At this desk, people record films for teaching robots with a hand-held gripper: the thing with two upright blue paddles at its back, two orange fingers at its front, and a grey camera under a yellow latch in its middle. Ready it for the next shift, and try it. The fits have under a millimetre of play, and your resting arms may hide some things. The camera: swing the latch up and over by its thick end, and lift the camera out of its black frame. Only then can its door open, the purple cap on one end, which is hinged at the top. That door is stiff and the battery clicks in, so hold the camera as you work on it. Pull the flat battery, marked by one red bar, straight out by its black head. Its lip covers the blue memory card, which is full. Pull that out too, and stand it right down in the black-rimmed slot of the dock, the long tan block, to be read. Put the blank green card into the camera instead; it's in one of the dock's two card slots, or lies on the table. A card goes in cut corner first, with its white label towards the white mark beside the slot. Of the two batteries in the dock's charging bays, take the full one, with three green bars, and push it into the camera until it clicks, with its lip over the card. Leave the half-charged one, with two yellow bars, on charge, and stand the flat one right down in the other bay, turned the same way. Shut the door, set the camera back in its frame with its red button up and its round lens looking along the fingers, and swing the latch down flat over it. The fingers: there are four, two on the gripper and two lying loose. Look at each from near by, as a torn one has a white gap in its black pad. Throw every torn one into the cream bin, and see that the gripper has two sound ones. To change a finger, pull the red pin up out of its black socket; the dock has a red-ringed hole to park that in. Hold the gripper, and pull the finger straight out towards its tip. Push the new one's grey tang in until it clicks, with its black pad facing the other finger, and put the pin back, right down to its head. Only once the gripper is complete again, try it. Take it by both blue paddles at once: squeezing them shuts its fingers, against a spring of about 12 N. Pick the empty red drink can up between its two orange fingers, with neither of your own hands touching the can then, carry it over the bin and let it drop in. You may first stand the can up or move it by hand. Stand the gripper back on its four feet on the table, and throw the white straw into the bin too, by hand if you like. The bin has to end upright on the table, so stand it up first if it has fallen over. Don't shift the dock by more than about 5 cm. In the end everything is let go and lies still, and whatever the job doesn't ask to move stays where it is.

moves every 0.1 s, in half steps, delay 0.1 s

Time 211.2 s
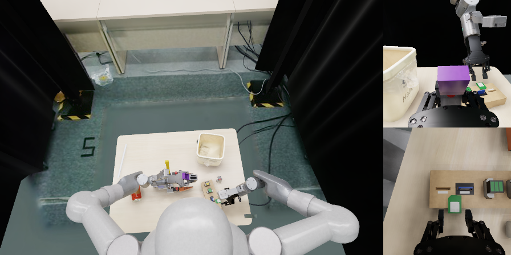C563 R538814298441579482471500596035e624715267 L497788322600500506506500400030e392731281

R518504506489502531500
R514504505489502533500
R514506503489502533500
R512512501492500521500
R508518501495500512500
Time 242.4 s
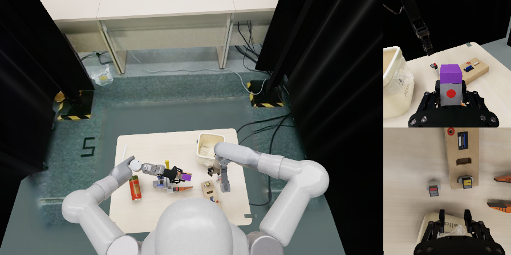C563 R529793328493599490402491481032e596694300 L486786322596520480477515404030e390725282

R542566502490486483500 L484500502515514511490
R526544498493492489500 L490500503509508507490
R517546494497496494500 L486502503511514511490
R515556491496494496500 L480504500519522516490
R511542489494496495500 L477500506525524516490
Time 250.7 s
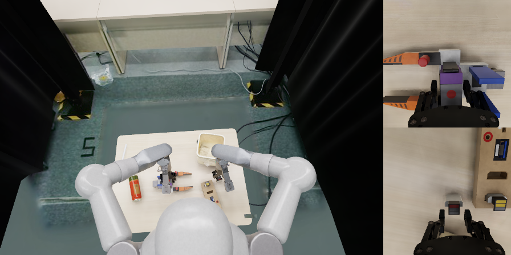C563 R537809329505598483404500471032e591701305 L463812323502597474400500492043e411703299

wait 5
R500512496
R501520494
R501520494
R500514496
R500512498
R500514498
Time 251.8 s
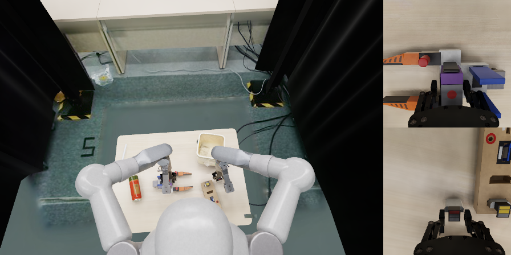C563 R537812327505598483404500471032e591703305 L463812323502597474400500492043e411703299

R500514498
R500514498
R500512500
R500506500
hold
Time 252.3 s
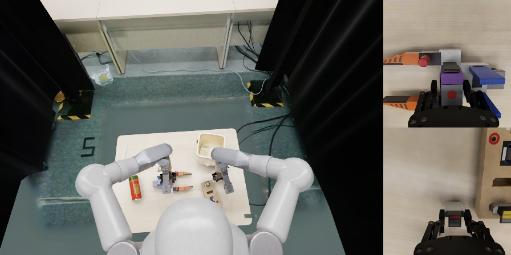C563 R537815327505598483404500471032e590705306 L463812323502597474400500492043e411703299

hold
hold
R500500500502500500468 L500474500
R500500500500500500468 L500448500
R500500500500500502480 L491438505503486494500
R500500500500500500481 L485440507503472490500
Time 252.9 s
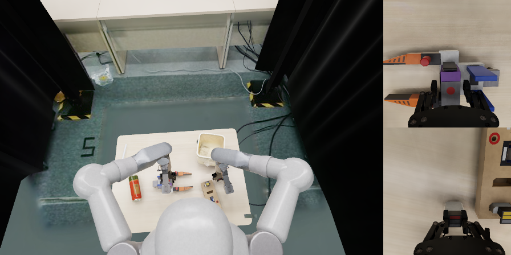C563 R537815327505598483404500471020e590705306 L463806322503596473400500490043e409700297

R500500498500500500481 L478460504501466490500
R500500500500500500481 L480476504501464488500
R500480500 L480484500501464488500
R500460500 L476484500501464488500
R494438495 L480484500499466488526
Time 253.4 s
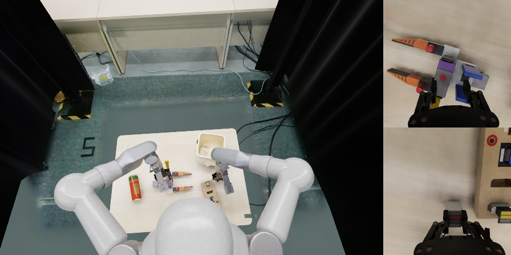C563 R537813326505598483404500471020e591704305 L458798322520596478408510461043e397697289

R489430489 L480488500499470490526
R489440493 L484492500499478492517
R476458480 L486492499497478492500
R462470460 L486492499497474492500e467518465
R460476456 L484494499497476492500e469520465
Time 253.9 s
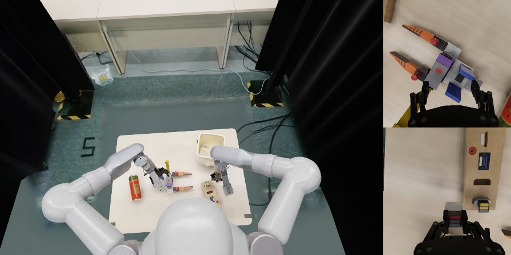C563 R533801321505598483404500472020e592696304 L454796322532593482422515440068e388698281

R460494458 L488496499495476489500
R456508454 L486498501493474487500
R462512454e469492513 L486498501495480489500
R477524470e473500513 L482500500493476489500
R489536485 L480500500491468487500
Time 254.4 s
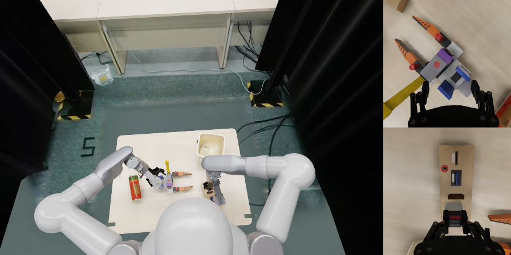C563 R523801311505598483404500472020e587695306 L451795322543589486437519425068e382701273

R495524491 L474502500489466485500
R498508496 L476500500489466485500
L476502500489466485500e476526456
L476502500489466485500e478526454
L478504500490466483500
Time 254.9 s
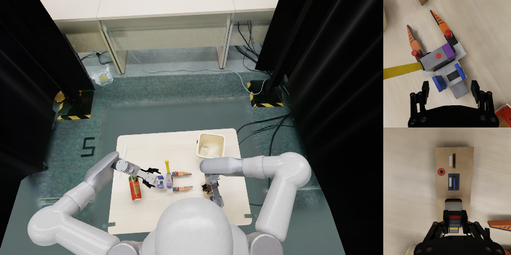C563 R523805309505598483404500471020e584696307 L446796322558581493464517408068e377705264

L480506500490466483500
L482512500485468485500
L482518498484470482500
L486524499484470482500
L488526499483472484500
